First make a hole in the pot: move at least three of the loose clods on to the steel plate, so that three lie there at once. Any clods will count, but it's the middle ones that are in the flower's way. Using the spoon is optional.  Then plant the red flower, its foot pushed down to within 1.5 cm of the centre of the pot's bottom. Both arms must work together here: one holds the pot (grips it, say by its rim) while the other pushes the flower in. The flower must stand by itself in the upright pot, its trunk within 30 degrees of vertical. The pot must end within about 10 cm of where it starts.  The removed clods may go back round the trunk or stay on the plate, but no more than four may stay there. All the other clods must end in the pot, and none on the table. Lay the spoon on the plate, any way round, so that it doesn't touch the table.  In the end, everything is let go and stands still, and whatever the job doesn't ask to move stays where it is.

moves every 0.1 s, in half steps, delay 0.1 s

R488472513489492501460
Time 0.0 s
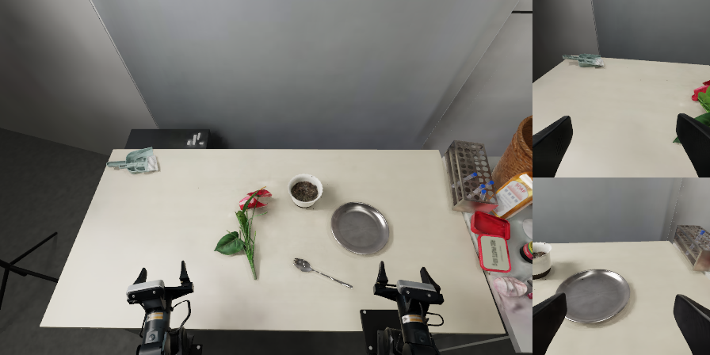C556 R590704318514525596599499486100 L428706318483527595598498518100

R473442527476484503460
R455414564464476501460
R444404592458470502460
R432426617456470499472
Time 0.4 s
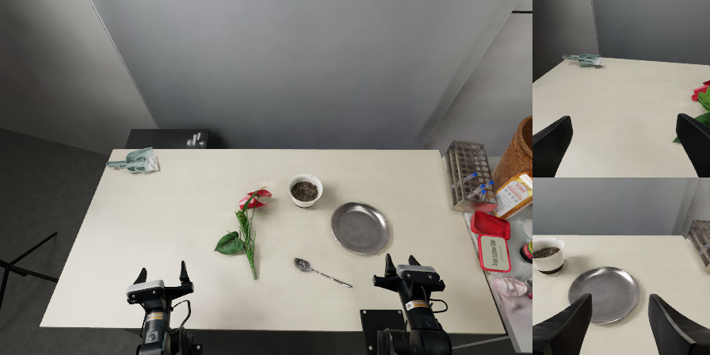C556 R585695324505539592600499495043 L428706318483527595598498518100

R426448630455470497490
R418482636457472497500
R416504635460474494500
R407530630463474493500
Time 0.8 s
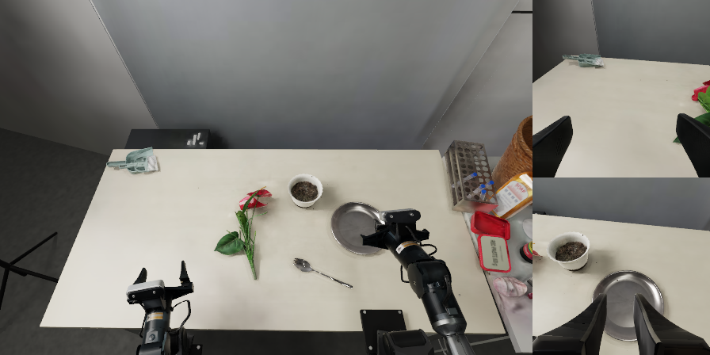C556 R573686346491561579599499511025 L428706318483527595598498518100

R401546624464474493500
R400566614465476491500
R399574605469476492500
R397590590471478491500
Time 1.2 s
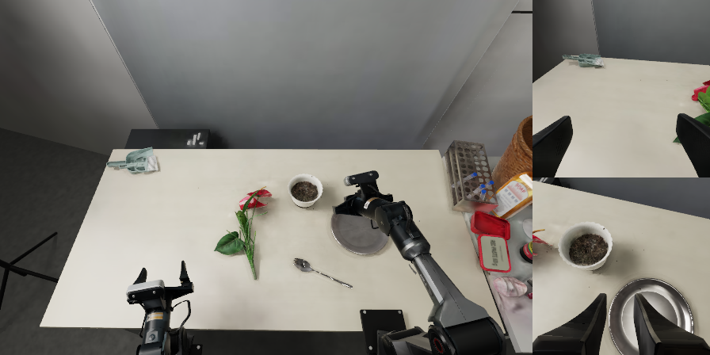C556 R558695367484577562597499525025 L428706318483527595598498518100

R398600579471478491500
R403604564473480492500
R408604553476482490500
R441568530485488493500
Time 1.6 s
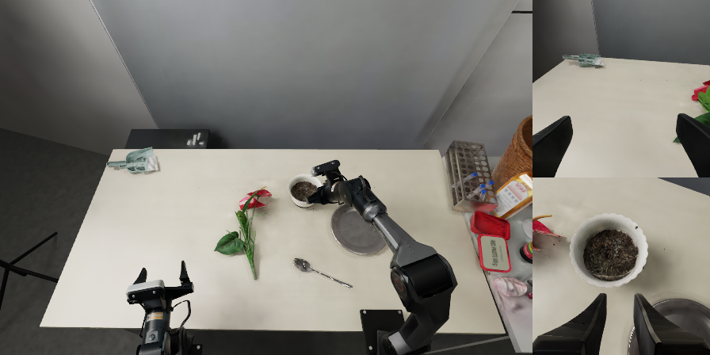C556 R541712380482587546593500536025 L428706318483527595598498518100

R471534512492494498500
R491506503
R497498503
R497498503
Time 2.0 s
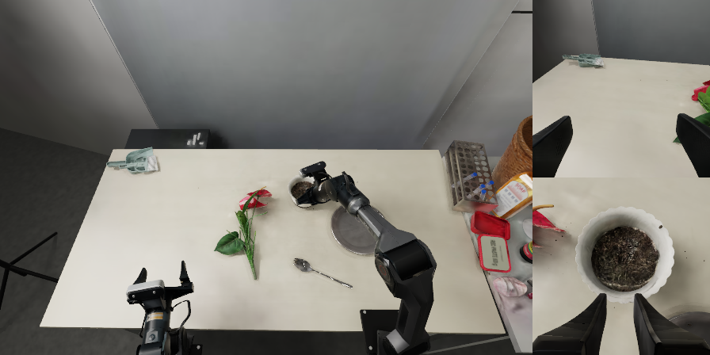C556 R536719382482589541592500540025 L428706318483527595598498518100

hold
hold
hold
hold
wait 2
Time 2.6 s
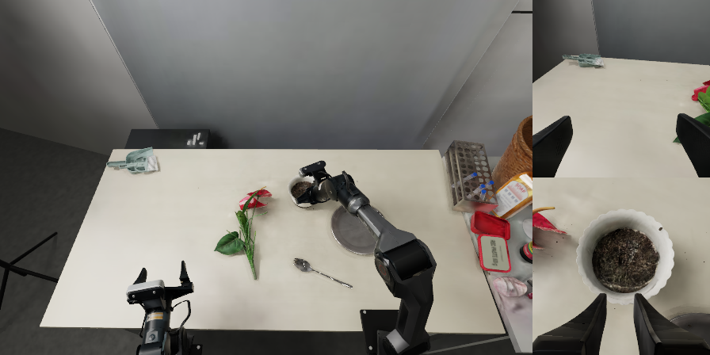C556 R535719383482589541592500540025 L428706318483527595598498518100

hold
hold
hold
hold
R495510517501488498485
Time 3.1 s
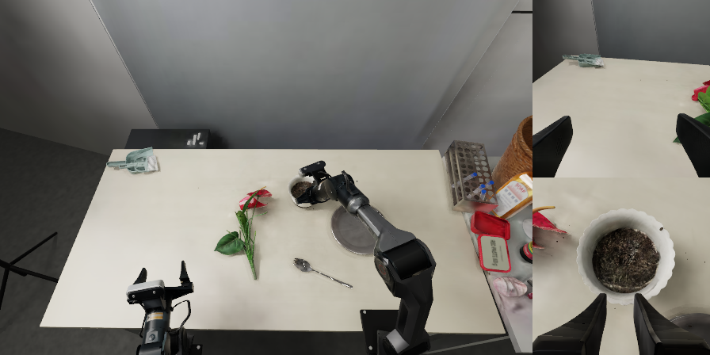C556 R535719383482589541592500540025 L428706318483527595598498518100

R487518534503476499485
R482528553503462497493
R481536563503456497500
R482536559503458497500
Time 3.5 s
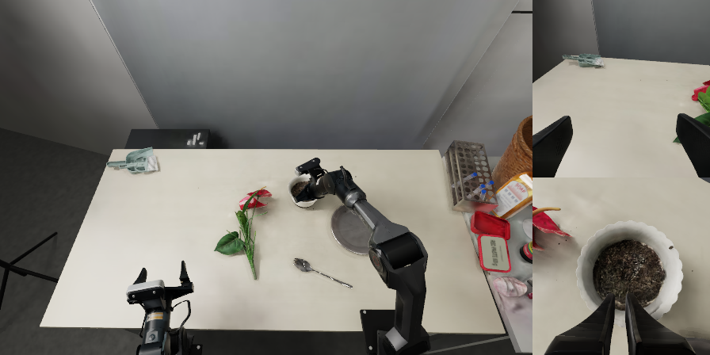C556 R532722389477589539585499553010 L428706318483527595598498518100

R483536554501460498500
R492538531497474497500
R500542515494486498500
R504536501492496498500
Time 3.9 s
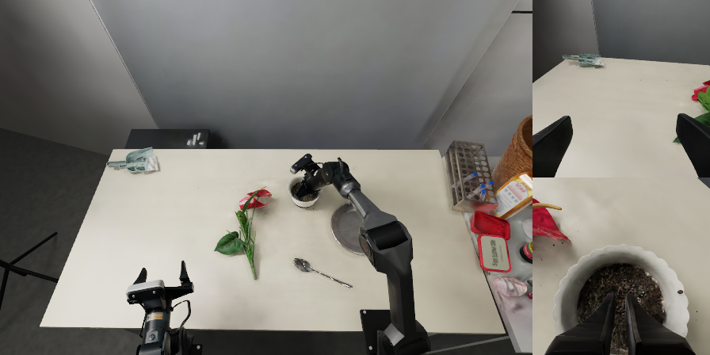C556 R530729397471590533572498569009 L428706318483527595598498518100

R504530499494500498500
R504514499
R504504501
R504500501
